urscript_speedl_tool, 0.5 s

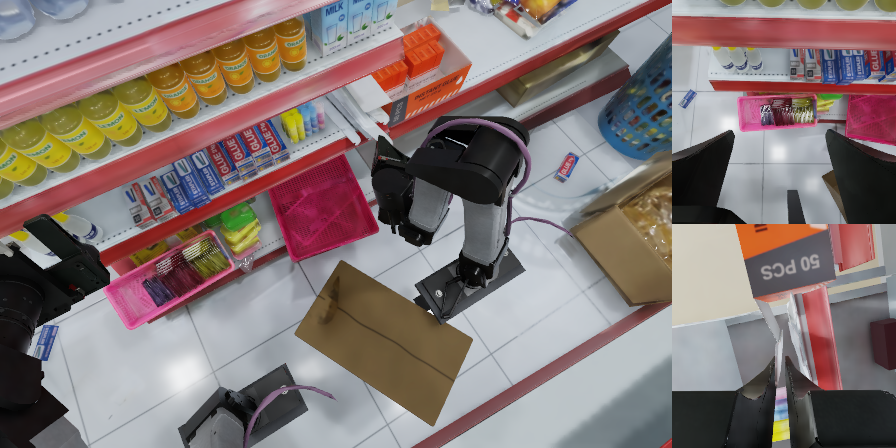R 108 662 442, 15 14 98, -17 98 -11, 7. L -356 421 96, -43 54 73, 86 1 51, 87. Camera 1154, 0 94 34, 100 0 0

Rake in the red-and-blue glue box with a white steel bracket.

speedl(in_tool([-0.036, -0.082, -0.032, 0.16, 0.01, -0.16]), a=5) # right
rq_move(255) # right
speedl(in_tool([0.000, 0.000, 0.000, 0.00, 0.00, 0.00]), a=5) # left
rq_move(0) # left
